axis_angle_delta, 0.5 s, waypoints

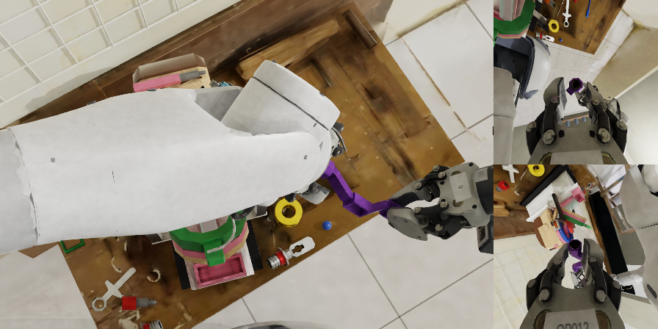R 280 -220 293, 10 82 -57, -87 35 34, 24. L 345 -130 374, 8 -30 -95, 63 -73 28, 36. Camera 175 1 1114, 25 -6 -97, -25 -97 0

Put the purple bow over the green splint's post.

right position: 0.0 0.0 0.0; rotation: -0.01 0.12 -0.99 0.1; gripper: 0.9
left position: 0.1 0.0 -0.2; rotation: -0.18 0.98 0.12 0.6; gripper: 0.9
